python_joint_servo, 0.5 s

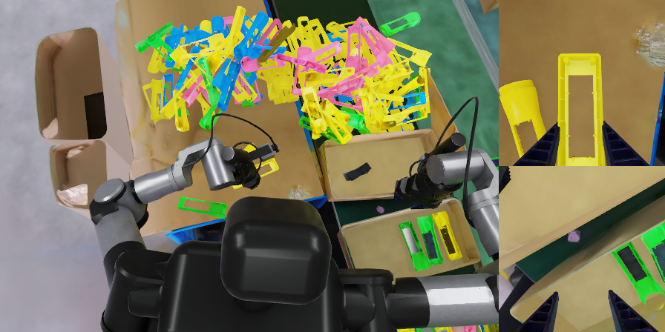R joints -21 -91 21 -98 -93 82 -59, 285 -446 168, -2 3 -100, -29 -96 -3, 51. L joints -48 38 -45 -113 50 79 82, 367 2 131, 25 -41 -88, -87 -48 -2, 42. Camera 12 13 1231, 32 1 -95, 6 -100 1
right.servo_j([-0.372, -1.580, 0.364, -1.718, -1.618, 1.429, -1.024])
right.gripper.move(0.051)
left.servo_j([-0.842, 0.657, -0.788, -1.978, 0.867, 1.374, 1.430])
left.gripper.move(0.042)

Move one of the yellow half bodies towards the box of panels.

right.servo_j([-0.943, -1.082, 0.574, -1.236, -1.394, 1.648, -0.429])
left.servo_j([-0.849, 0.474, -0.907, -1.807, 0.698, 1.311, 1.385])
left.gripper.move(0.031)
